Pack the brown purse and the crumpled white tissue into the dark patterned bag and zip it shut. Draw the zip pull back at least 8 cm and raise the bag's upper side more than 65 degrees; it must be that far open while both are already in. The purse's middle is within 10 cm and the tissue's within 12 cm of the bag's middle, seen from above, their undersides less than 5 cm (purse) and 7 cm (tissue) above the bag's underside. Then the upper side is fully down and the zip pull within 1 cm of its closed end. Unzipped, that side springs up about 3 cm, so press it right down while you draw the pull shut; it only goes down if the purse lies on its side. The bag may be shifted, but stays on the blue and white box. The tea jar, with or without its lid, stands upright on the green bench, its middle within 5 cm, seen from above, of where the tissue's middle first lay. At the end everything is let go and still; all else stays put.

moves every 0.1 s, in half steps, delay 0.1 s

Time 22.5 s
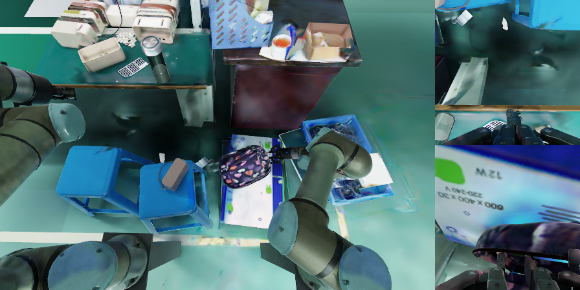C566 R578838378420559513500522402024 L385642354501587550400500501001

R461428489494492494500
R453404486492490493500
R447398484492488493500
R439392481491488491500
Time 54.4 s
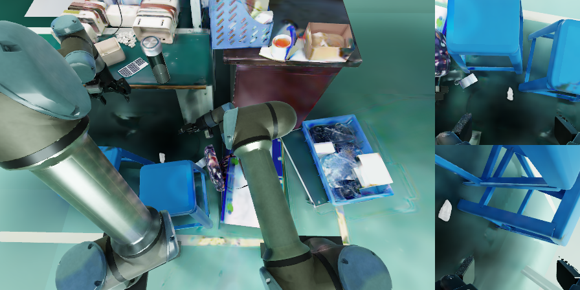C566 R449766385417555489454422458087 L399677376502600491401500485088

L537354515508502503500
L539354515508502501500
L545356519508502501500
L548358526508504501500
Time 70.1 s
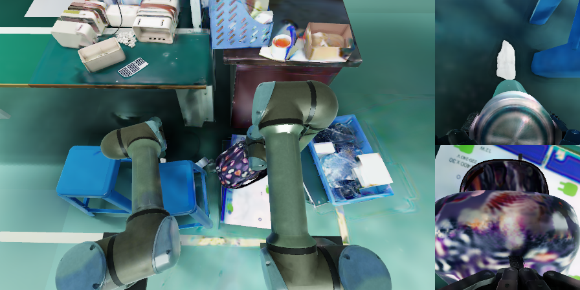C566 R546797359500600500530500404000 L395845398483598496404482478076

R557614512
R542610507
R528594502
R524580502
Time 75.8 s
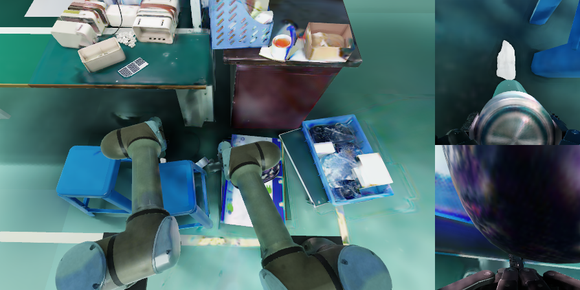C566 R509856367500600501508501400000 L395845398483598496404482478076

hold
hold
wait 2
R484486499500500500540
R470472500500500500540
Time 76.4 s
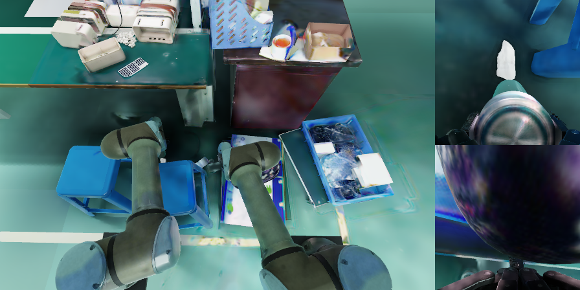C566 R508857367500600501508501400000 L395845398483598496404482478076

R466438499500500500540
R476414502500500500540
R488380499500500500540
R494364500500500500540
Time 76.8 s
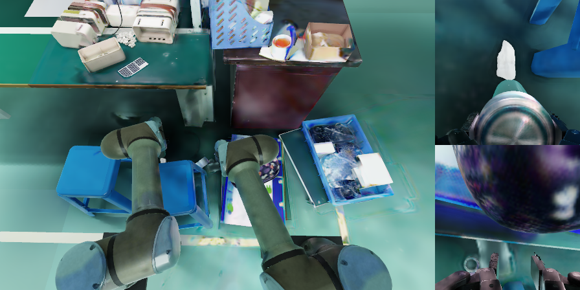C566 R504843366500600500508500400050 L395845398483598496404482478076

R506354494500500500537
R515356491502500500525
R539366483502498500512
R558372480
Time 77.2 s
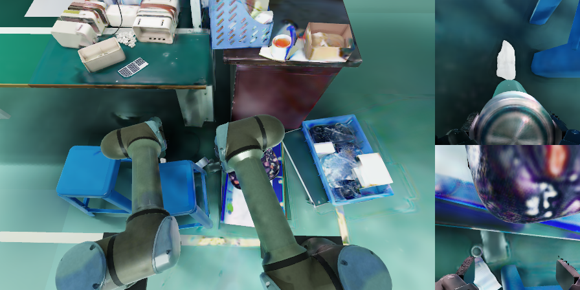C566 R506818363500600500508500400087 L395845398483598496404482478076

R582386476500496500500
R592394473
R603404468500496500500
R605406468500496500500
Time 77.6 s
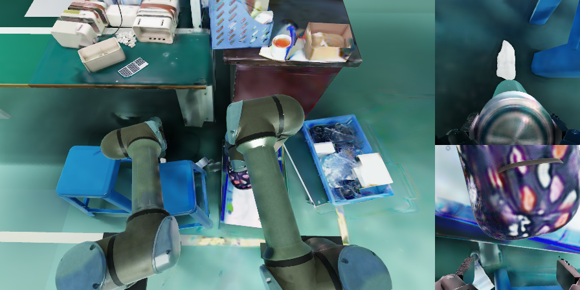C566 R522799357500600500510500400087 L395845398483598496404482478076

R605410468500494500500
R605408468
R605410466500496500500
R605410468500496500500
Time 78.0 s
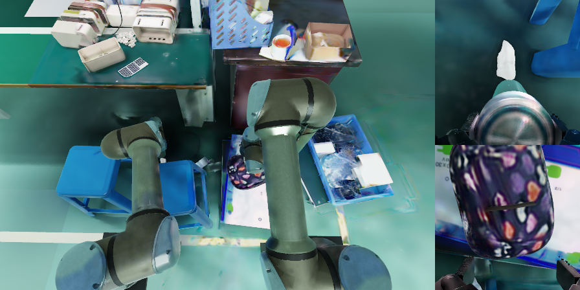C566 R541783351500600500513500401087 L395845398483598496404482478076

R594420471
R584428474500496500500
R559448482
R543460487
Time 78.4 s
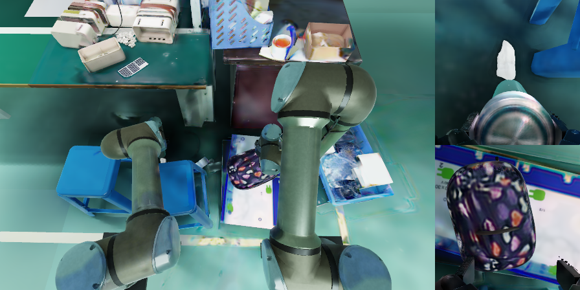C566 R557770345500600499515499401087 L395845398483598496404482478076

R520480495
R510490499
hold
hold
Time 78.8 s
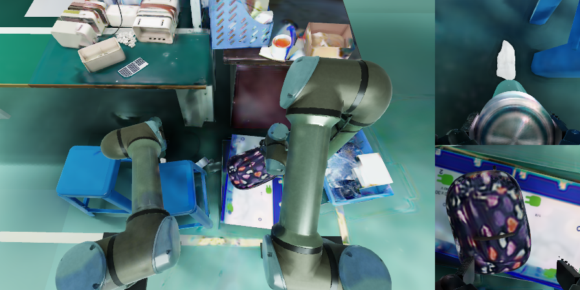C566 R559768345500600499515499401087 L395845398483598496404482478076

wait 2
L482502503500496504490
L466506503501492508490
L463504485503488510490
L476502466503488508490
L506500470504488496490
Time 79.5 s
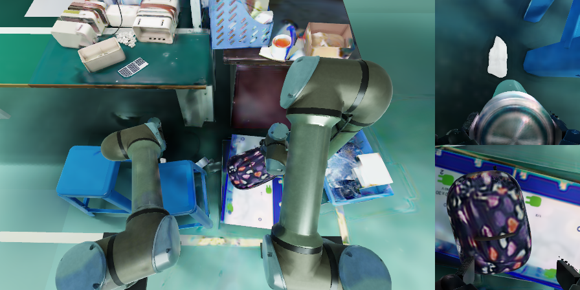C566 R559768345500600499515499401087 L390846395478598496407478472076

L522496496505488488490
L536496507505488482490
L534496505503490484490
L520496503503494490490
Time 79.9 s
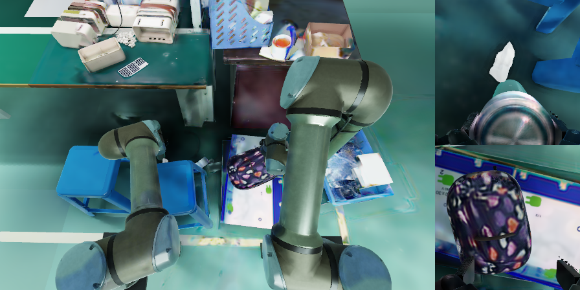C566 R559768345500600499515499401087 L396846394487599498407487465076

L508496505
L498496504
L496496504
L496496504
